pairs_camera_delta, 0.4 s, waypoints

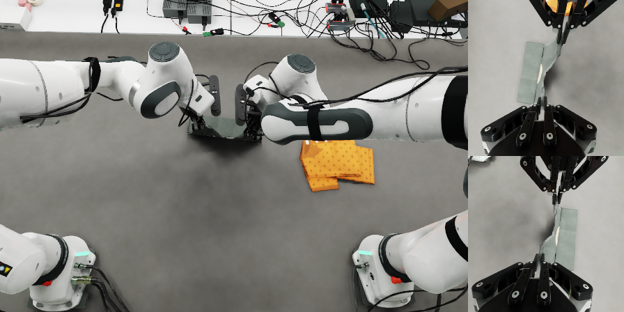R 46 -78 950, -31 39 87, -3 -92 40, 11. L -111 -110 959, 13 37 92, 10 92 -38, 11. Camera 1023, 3 -39 -92

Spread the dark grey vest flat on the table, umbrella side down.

R: position x=+13 y=+19 z=-124 rotation rx=-2.3 ry=+0.9 rz=+0.6 grip=-11 | L: position x=+1 y=+30 z=-126 rotation rx=-3.6 ry=+2.0 rz=+2.3 grip=-11
